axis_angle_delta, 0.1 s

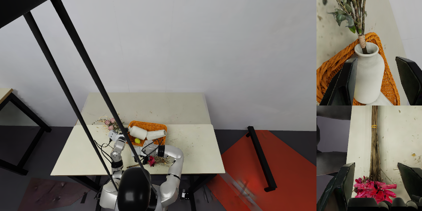R 229 1 81, -17 21 -96, 98 17 -13, 55. L 394 128 158, 87 -1 -50, 45 -43 78, 45. Camera -95 -66 1014, 64 -3 -76, -2 -100 2

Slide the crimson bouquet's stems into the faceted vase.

right gripper: 5.4
left position: -2.2 -1.5 1.6; rotation: 0.15 -0.69 -0.71 12.2; gripper: 8.1
